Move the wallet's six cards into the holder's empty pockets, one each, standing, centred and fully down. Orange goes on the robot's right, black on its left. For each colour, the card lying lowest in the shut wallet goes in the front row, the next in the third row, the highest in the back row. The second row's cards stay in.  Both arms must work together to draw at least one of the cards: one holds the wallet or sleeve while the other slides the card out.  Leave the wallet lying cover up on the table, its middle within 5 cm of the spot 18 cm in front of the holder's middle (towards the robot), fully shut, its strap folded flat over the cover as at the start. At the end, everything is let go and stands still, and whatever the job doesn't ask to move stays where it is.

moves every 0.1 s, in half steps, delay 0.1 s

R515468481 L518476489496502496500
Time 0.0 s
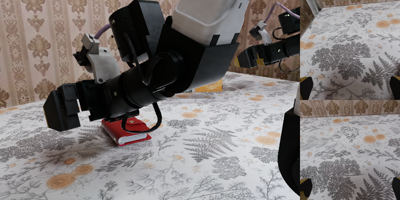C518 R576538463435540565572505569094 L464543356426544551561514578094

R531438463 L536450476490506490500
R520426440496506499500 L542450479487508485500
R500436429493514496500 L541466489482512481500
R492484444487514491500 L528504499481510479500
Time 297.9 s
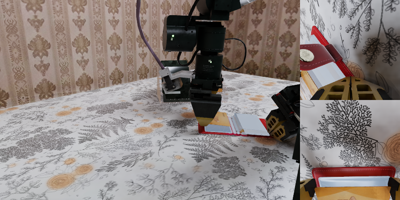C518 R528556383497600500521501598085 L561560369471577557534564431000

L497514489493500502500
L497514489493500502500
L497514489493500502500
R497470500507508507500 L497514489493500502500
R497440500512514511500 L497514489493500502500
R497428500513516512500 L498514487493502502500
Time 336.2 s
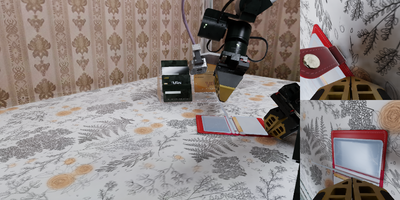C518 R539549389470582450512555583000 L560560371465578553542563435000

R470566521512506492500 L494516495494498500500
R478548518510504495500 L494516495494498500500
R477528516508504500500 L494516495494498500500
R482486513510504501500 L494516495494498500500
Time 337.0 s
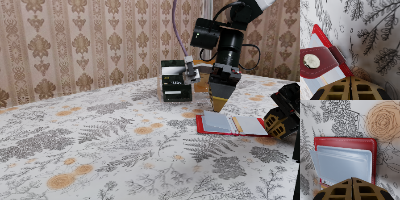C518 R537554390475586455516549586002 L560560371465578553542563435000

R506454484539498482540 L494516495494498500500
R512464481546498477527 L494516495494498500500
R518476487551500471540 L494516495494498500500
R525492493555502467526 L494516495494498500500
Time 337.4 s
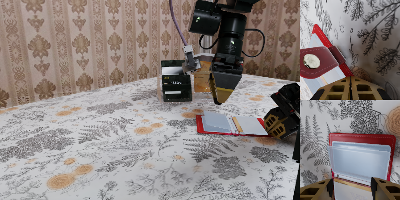C518 R537547383481593468513535593051 L560560371465578553542563435000

R528510499555504464537 L494516495494498500500
R534530504555506461524 L494516495494498500500
R537546516543508466513 L494516495494498500500
R533546526532508475500 L494516495494498500500
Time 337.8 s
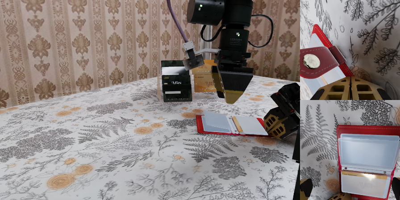C518 R539544377492599487513514598093 L560560371465578553542563435000

R524540530523508484500 L494516495494498500500
R518540528517506488500 L494516495494498500500
R519544526515506487500 L494516495494498500500
R516544523512506490500 L494516495493498502500
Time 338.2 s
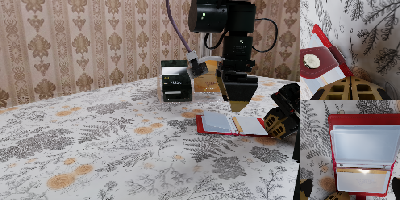C518 R542547377498600494515506599093 L560560371465578553542563435000

R509542522512504492500 L494516495494498500500
R506540520513504495500 L494516495494498500500
R501532520511504497500 L494516495494498500500
R498526520511504497500 L494516495494498500500
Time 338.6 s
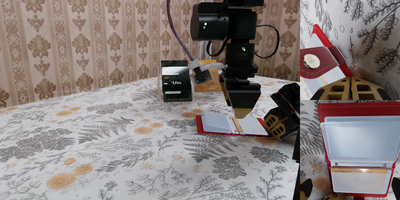C518 R544550378500600495515505599093 L560560371465578553542563435000

R496520519511504497500 L494516495494498500500
R499520518511504497500 L494516495494498500500
R499520518511504497500 L494516495493498502500
R499520516508502497500 L494516495494498500500
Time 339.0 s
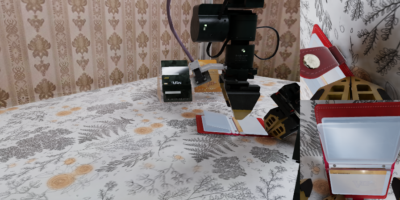C518 R544551379500600497516503599093 L560560371465578553542563435000

R500518511506502497500 L494516495494498500500
R500512506 L494516495494498500500
R499504504 L494516495494498500500
L494516495494498500500
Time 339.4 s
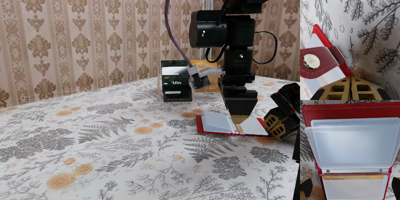C518 R544553380501600500517500599093 L560560371465578553542563435000

L494516495494498500500
L494516495493498502500
R504508498 L494516495494498500500
R506514500 L494516495494498500500
R507514501 L494516495494498500500
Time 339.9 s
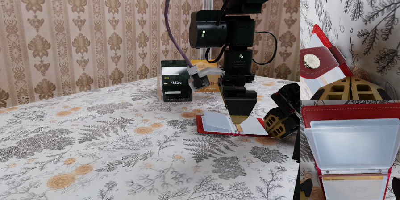C518 R544554380501600500517500599093 L560560371465578553542563435000

R507514501 L494516495494498500500
R506512500 L494516495494498500500
R506512500 L494516495494498500500
R504510498 L494516495494498500500
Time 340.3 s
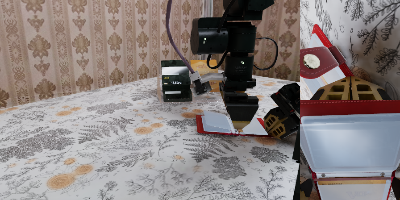C518 R545557380502600500517499599093 L560560371465578553542563435000

R501506499 L494516495494498500500
R499506499 L494516495494498500500
R500506500 L494516495493498502500
L494516495494498500500
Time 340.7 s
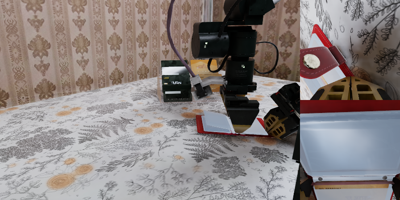C518 R545559380502600500517500599093 L560560371465578553542563435000

L494516495494498500500
R504502498 L494516495494498500500
R504502498 L494516495494498500500
L494516495494498500500
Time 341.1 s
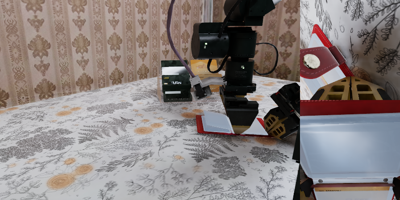C518 R545559380501600500517500599093 L560560371465578553542563435000

L494516495494498500500
L494516495494498500500
L494516495494498500500
L494516495493498502500
R501498499500502500495 L494516495493498502500
R503498500500502500495 L494516495494498500500
R501498499499502499495 L494516495494498500500
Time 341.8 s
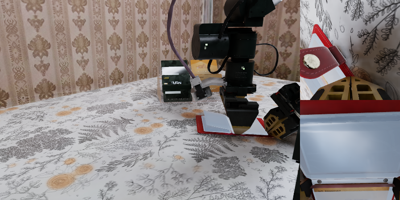C518 R545559380501600500517499599091 L560560371465578553542563435000

L494516495494498500500
L494516495494498500500
L494516495494498500500
R501498499499500499495 L494516495493498502500
R501498499500500500495 L494516495493498502500
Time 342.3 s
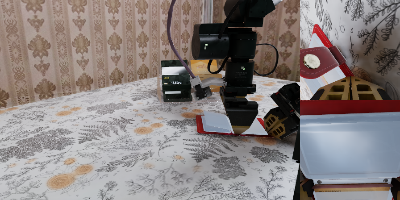C518 R545559380501600500517499599088 L560560371465578553542563435000

R501498499500500500495 L494516495493498502500
R503498500501500499495 L494516495494498500500
R501498501500500500495 L494516495493498502500
R501498501500500500495 L494516495494498500500
